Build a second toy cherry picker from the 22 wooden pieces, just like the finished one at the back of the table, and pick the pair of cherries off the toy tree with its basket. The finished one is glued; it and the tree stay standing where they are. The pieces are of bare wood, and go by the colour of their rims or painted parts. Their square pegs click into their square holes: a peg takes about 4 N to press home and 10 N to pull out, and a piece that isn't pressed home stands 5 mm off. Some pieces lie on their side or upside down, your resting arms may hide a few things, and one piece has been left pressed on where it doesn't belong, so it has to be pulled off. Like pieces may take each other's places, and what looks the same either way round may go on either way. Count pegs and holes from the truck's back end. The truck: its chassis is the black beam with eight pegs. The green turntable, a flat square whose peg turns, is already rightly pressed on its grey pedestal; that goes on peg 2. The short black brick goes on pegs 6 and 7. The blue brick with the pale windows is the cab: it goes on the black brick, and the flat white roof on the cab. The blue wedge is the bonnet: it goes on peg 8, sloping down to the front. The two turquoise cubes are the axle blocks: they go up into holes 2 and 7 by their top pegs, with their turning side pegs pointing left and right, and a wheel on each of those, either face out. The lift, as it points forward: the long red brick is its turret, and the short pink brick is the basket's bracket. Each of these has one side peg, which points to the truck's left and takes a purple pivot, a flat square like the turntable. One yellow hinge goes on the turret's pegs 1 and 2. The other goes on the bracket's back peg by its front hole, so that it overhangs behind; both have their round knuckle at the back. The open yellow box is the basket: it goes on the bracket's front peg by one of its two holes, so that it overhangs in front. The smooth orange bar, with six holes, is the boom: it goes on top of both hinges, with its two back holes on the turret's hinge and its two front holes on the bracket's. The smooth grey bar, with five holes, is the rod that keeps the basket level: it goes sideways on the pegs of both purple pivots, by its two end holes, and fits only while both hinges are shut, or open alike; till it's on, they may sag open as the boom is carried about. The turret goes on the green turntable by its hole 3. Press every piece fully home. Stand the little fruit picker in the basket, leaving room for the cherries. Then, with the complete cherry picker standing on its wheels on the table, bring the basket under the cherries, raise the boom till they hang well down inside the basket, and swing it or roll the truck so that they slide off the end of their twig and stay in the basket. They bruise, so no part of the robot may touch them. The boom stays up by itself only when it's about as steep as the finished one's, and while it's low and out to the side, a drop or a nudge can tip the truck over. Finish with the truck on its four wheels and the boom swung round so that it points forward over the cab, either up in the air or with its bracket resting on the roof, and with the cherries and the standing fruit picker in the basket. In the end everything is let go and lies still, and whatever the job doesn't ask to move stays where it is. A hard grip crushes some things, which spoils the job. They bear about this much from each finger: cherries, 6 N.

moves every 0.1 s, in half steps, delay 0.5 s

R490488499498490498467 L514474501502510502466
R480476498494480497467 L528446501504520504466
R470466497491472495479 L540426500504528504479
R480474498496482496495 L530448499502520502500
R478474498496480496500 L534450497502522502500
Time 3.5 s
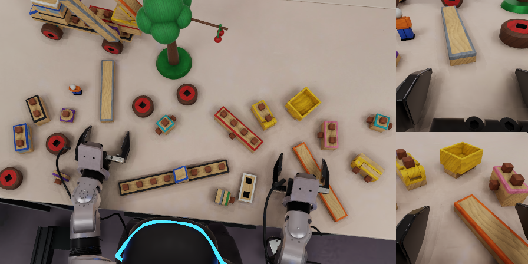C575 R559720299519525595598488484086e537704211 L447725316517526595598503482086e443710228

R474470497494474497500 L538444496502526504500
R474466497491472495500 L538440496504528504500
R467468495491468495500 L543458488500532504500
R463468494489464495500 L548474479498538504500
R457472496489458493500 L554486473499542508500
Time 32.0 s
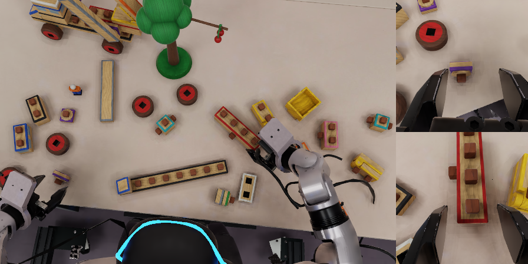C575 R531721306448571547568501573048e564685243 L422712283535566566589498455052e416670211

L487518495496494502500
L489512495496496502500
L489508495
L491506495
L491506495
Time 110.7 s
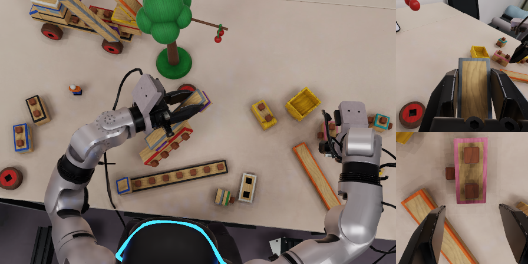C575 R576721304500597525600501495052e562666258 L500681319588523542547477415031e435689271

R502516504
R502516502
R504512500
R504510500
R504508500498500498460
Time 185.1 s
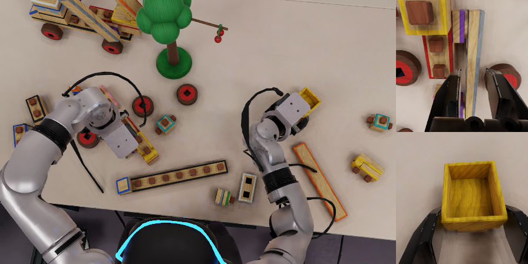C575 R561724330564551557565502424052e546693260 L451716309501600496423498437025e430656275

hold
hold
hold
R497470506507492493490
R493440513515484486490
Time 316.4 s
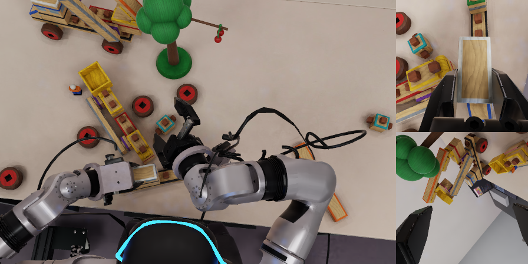C575 R485670307459543580455567441080e544654274 L470704286567570524520515403031e411662241

L498504498
L498504498
hold
L498504498
hold
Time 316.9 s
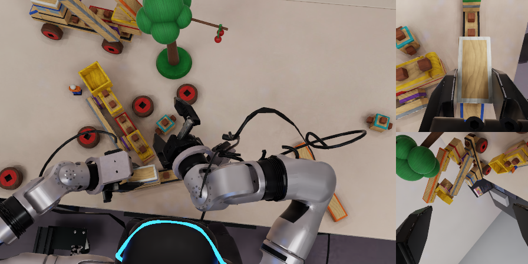C575 R485670307459543580455567441080e544654274 L470706285569571516520502402031e412657245

hold
L496506498
L496510496496500504490
L494512497494500505490
L491516495492500505490
L491516495492500505490
L491516493492500505490
L491516493493500507490
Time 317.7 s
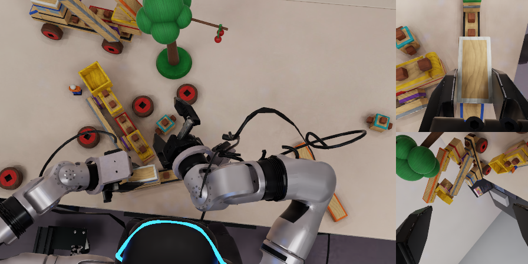C575 R485670307459543580455567441080e544654274 L470706285569571516521502402031e412658245

L491516493493500507490
L491516493493500507490
L491516493494498505490
L491514493494498505490
L491512495496498504490
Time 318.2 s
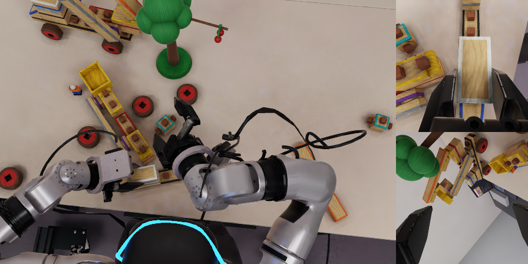C575 R485670307459543580455567441080e544654274 L470707285569571514520500402031e412660246

L491512495494500505490
L491514493494498505490
L491514493494498505490
L491514493496498504490
L491512495494498505490
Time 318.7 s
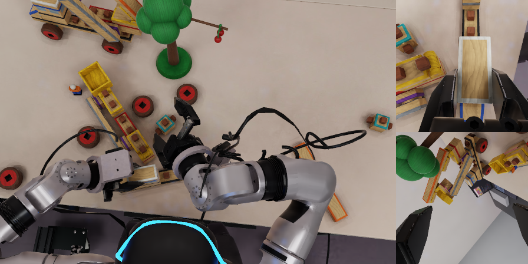C575 R485670307459543580455567441080e544654274 L470707285569571514520500402031e412660246

L491514493494500505490
L491514493495498507490
L491514493495498507490
L491514493495498507490
L491516493492498505490
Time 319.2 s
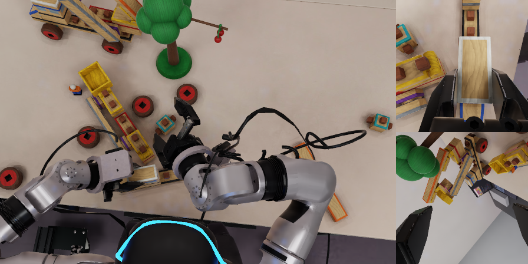C575 R485670307459543580455567441080e544654274 L471707285569571514520500402031e412660246

L491514493492498505490
L496506496496498504490
L500498502500500504490
hold
hold
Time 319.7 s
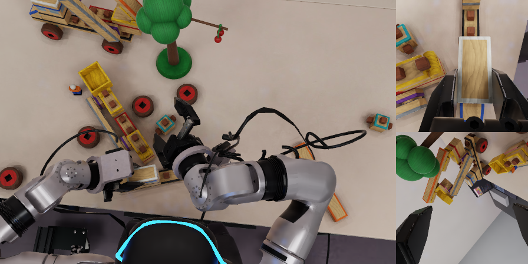C575 R485670307459543580455567441080e544654274 L471707285569571514520500402031e412660246

L496504498498500502518
L496502498498500500518
L496502498498500500516
L500494504
L503494506
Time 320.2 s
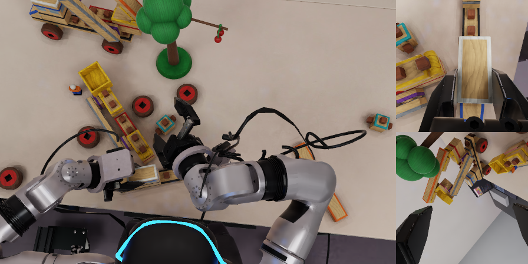C575 R485670307459543580455567441080e544654274 L471707285567573514520500402031e412661246

L500496504
hold
L500490500
L502478502
L502456502
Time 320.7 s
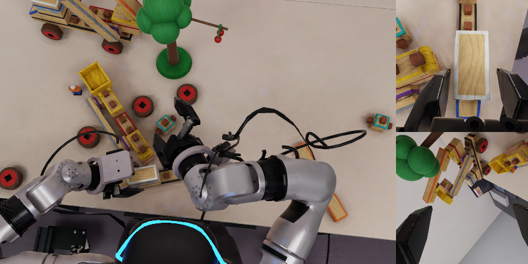C575 R485670307459543580455567441080e544654274 L470708284567573512520498402048e412661246

L504438502
L497444528507488491525
L492458557514478482525e510468497
L491478555514478480514
L478486561514472482500
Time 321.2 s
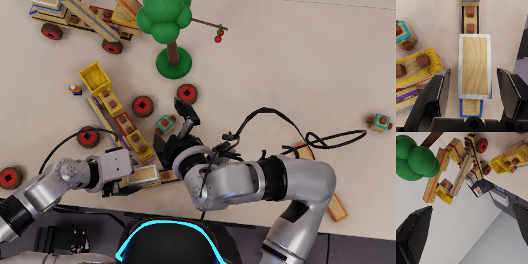C575 R485670307459543580455567441080e544654274 L470704285566574513520499402048e413657246

L466490566515468484500
L471492551511474489500
L465498550509470487500
L453504553507466487500
L460504542505472489500
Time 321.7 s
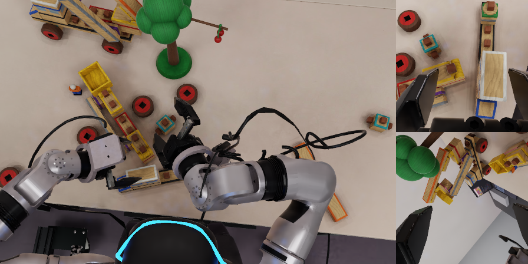C575 R485670307459543580455567441080e544654274 L468696293569568526530505405072e415650245

L451516533501470492500
L440528526497466494500
L446526524497470494500
L445532516496470496500
L439540510494468499500
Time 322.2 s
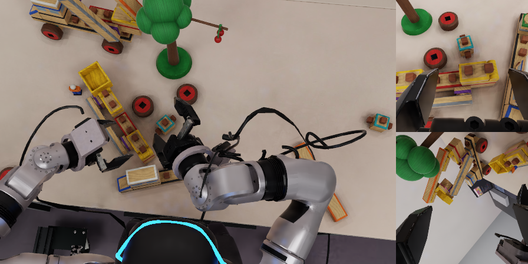C575 R485670307459543580455567441080e544654274 L460696304567559545551508414072e414650245

L440540506492468499500
L441542498490470503500
L443546490486472503500
L442548486486472505500
L459532492490480505500
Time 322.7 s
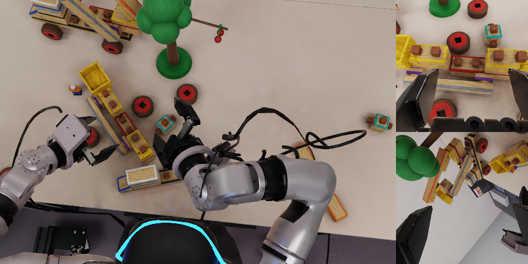C575 R485670307459543580455567441080e544654274 L449702308557559557568504427072e414651245

L472532497492486503500
L478534500492488503500
L478536500492488505500
L482528502495490507500
L484522502496492504500
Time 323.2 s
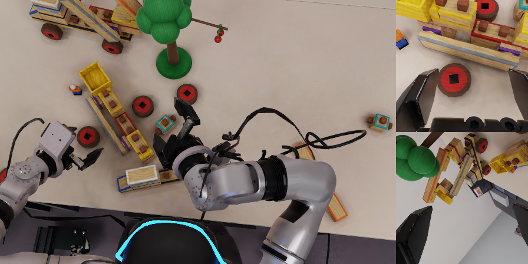C575 R485670307459543580455567441080e544654274 L438711306545565562580501440072e414653245

L488518501498494504500
L488516503498494504500
L490516503496496504500
L488518501496496502500
L490514501
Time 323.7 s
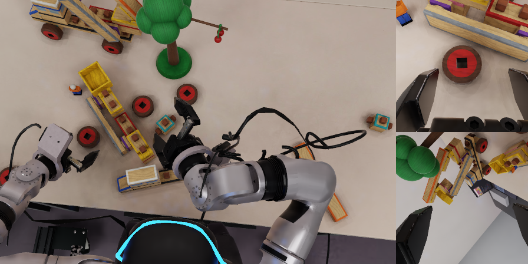C575 R485670307459543580455567441080e544654274 L435717306540568562585499447072e412657244

L492508501
L496504500
hold
hold
hold
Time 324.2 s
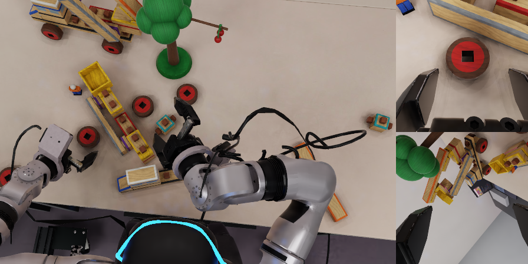C575 R485670307459543580455567441080e544654274 L433721307537569562586499449072e412660244

L503506506498498502500
L505512514
L508518517
L504518516
L501516512
L501512508
L501512508
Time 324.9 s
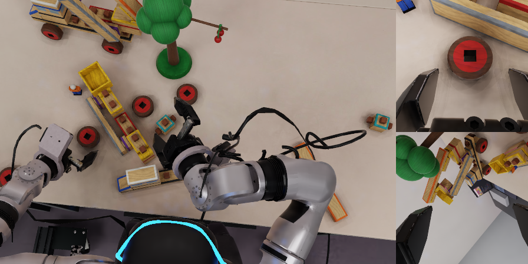C575 R485670307459543580455567441080e544654274 L434722308536570562586499450072e412662244

L503512508
L503512508
L502510504
L500506504
L500502502500500500460
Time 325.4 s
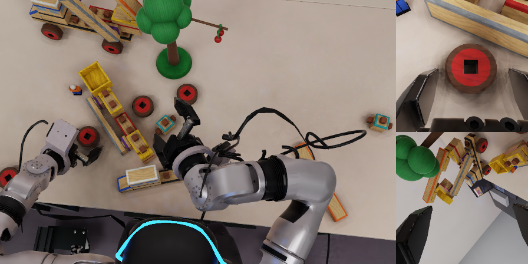C575 R485670307459543580455567441080e544654274 L435725311536570562587500450072e412668246

L500500502502500500460
L502500500500500500460
L502500500500500500460
L500500500500500500460
L498500500500500500460
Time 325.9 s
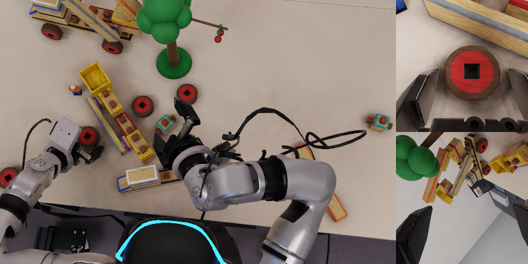C575 R485670307459543580455567441080e544654274 L436726312535570561587500450059e412670247

hold
hold
hold
hold
R504502500493502509493 L512472501504504496490
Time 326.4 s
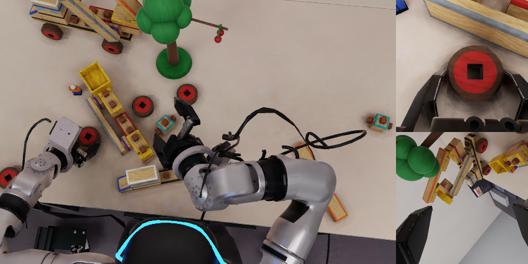C575 R485670307459543580455567441080e545655274 L436726312535570562587500450051e412669246

R506504499486502518493 L524444500507508489490
R508506497482502524495 L536422500509510485490
R508504497481500528500 L555420503514516478490
R508502495481500530500 L564428500516520474490
R506498499485502528500 L558442500514518475490
R506496499485502530500 L562446500516518474490
R508498499483502532500 L568450499519520472490
R508496499486502525500 L558460498516516478490
R506496499486502525500 L562464498518516476490
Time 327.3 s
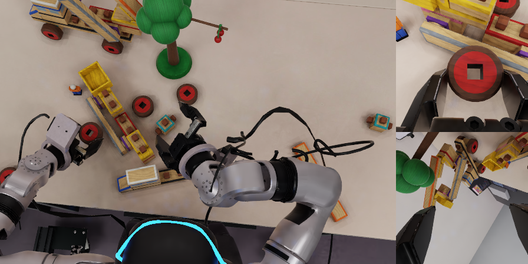C575 R487673306453548574445550433074e549659272 L442714312547563562582496443051e412664246

R508498497483502530500 L568464497520518476490
R508500499484502526500 L558468500518516480490
R508496499486502525500 L558466498520516480490
R508498497483502528500 L566462495522516478490
R510500499484502524500 L562468494518516480490
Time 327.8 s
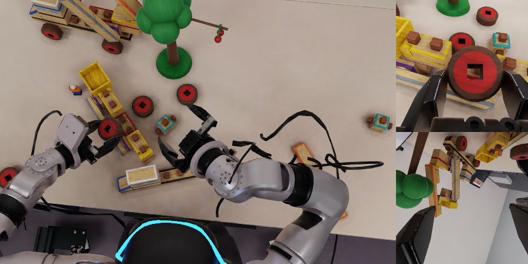C575 R489673305445548569436529429074e553666269 L455706311564547561573489433051e412665246

R508498499484502526500 L560464494518514482490
R508500497483502528500 L564460494520514480490
R508502499483502526500 L559460492520514480490
R508498497483502528500 L561458492520514480490
R508500497481502528500 L566456493522514478490
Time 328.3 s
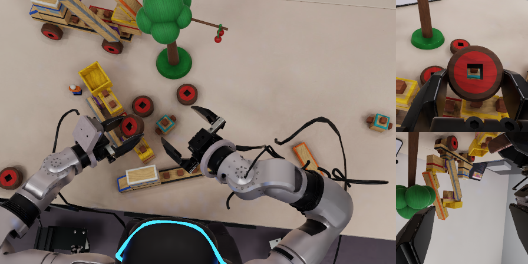C575 R491675305438545564430506428074e557671264 L469699311577526558562487423051e413673247

R508500495483500526500 L561458492520512480490
R508500495483500528500 L559460492522512480490
R510502495479500530500 L563456492524512477490
R508500495483502526500 L556462492520510480490
R506498495483500528500 L554464493522510482490
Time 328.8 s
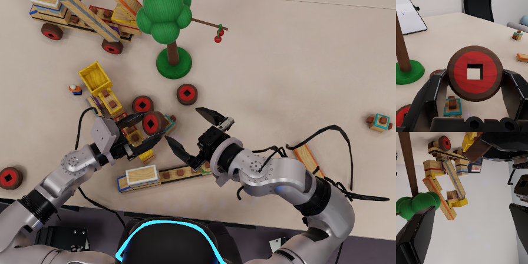C575 R493676305431541560430483431074e559676260 L482691310585505553553490416051e416682251

R507500493479500532500 L559458492526510477490
R505500493483500526500 L552462493522510480490e548540521
R508498495483500528500 L527480491511506491490
R507500493479500534500 L508490495
R511504493472502541500 L504492496
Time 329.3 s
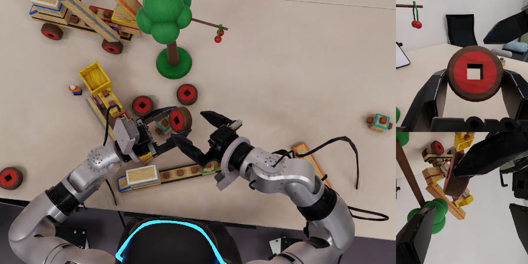C575 R495677305425535556434461436074e560681255 L493683310588485546546496411051e423691256

R511500493472502541500 L505492493
R509498491474500541500 L505490493
R511500491474500541500 L505490493
R511500493474500541500 L503492494
R511500493472500541500 L502494496
